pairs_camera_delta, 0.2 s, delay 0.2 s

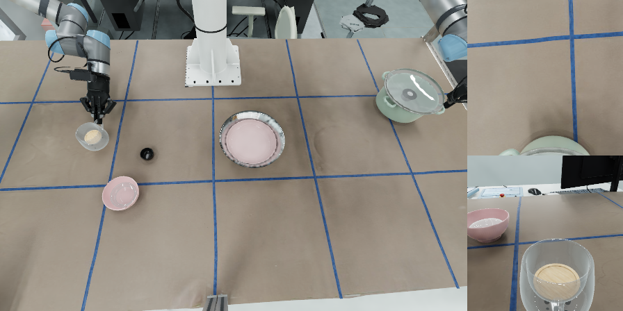R -533 -136 850, -9 99 13, -100 -9 0, 11. L 764 -168 736, 6 36 93, -100 2 5, 87. Camera 807, 3 -41 -91

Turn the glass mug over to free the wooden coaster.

R: position x=+8 y=-22 z=-12 rotation rx=+13.2 ry=-9.1 rz=+0.4 grip=-11
